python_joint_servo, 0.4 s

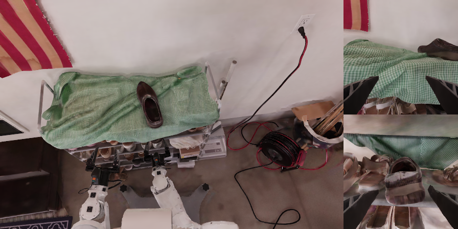R joints -93 -100 66 -65 -14 -15 -20, 484 19 49, 98 14 -14, 15 -99 8, 87. L joints 134 -92 -104 -135 -10 0 -16, 368 231 283, 100 -9 2, -10 -99 3, 88. Camera 54 -48 1237, 46 -2 -89, -2 -100 1
right.servo_j([-1.623, -1.751, 1.157, -1.134, -0.246, -0.265, -0.348])
right.gripper.move(0.087)
left.servo_j([2.335, -1.603, -1.814, -2.356, -0.179, 0.001, -0.282])
left.gripper.move(0.088)

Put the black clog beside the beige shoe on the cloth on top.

right.servo_j([-1.437, -1.795, 1.193, -0.904, -0.227, -0.310, -0.349])
right.gripper.move(0.088)
